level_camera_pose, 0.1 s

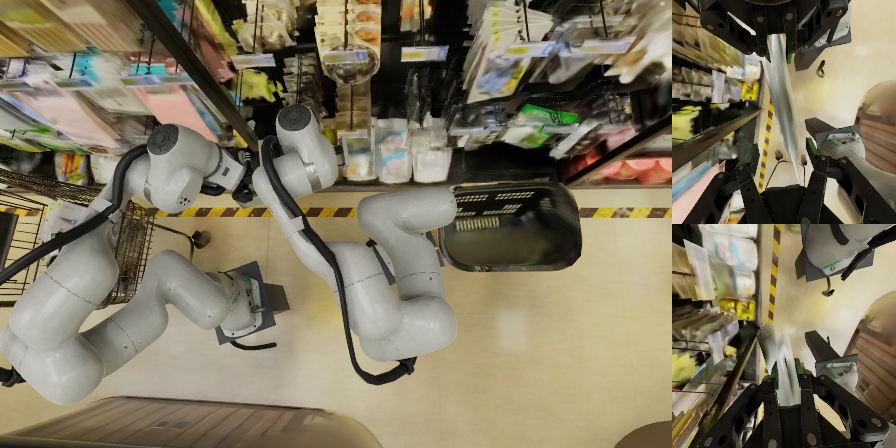R -188 1038 351, -10 99 -3, 23 -1 -97, 31. L -335 993 325, 20 98 5, 23 0 -97, 76. Camera 1687, -10 98 20, 99 10 0
R453759338490599497523499403031 L416748331520598505523500403076

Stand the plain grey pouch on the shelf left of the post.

R452760338489599497522500402000 L418750331521598505523500403076
